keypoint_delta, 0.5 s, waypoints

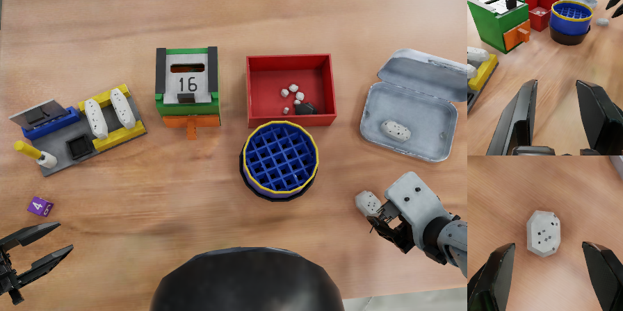R 245 641 78, -31 85 43, 79 -3 62, 53. L -232 538 24, 79 34 51, 56 -7 -82, 32. Camera 689, 0 97 25, 100 0 0

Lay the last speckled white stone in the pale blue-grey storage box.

R488537507496500496502501502 L500500500497500504502500497
